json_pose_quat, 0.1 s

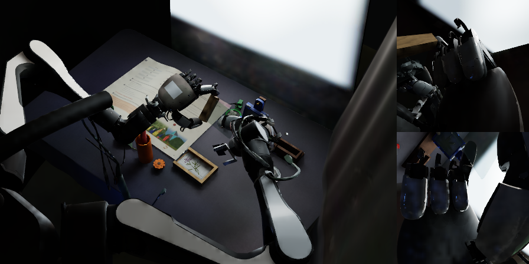R 436 -109 224, 33 92 -19, -66 38 65, 32, tips 21 98 75, 24 41 81, 9 71 10, 26 66 -2, 39 65 -17. L 471 -8 200, 38 -79 -47, 69 -10 72, 77, tips 35 -115 79, 31 -10 84, 25 -66 19, 40 -65 2, 52 -63 -12. Camera -208 -462 1119, 51 36 -79, 58 -82 0
{"right": {"position": [0.436, -0.109, 0.224], "rotation": [0.358, -0.193, 0.748, 0.524], "gripper": 0.032, "thumb": [0.021, 0.098, 0.075], "index": [0.024, 0.041, 0.081], "middle": [0.009, 0.071, 0.010], "ring": [0.026, 0.066, -0.002], "little": [0.039, 0.065, -0.017]}, "left": {"position": [0.471, -0.008, 0.200], "rotation": [0.511, 0.739, 0.437, -0.043], "gripper": 0.077, "thumb": [0.035, -0.115, 0.079], "index": [0.031, -0.010, 0.084], "middle": [0.025, -0.066, 0.019], "ring": [0.040, -0.065, 0.002], "little": [0.052, -0.063, -0.012]}}

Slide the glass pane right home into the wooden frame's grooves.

{"right": {"position": [0.436, -0.112, 0.225], "rotation": [0.359, -0.191, 0.749, 0.523], "gripper": 0.040}, "left": {"position": [0.472, -0.006, 0.202], "rotation": [0.512, 0.741, 0.433, -0.039], "gripper": 0.033}}
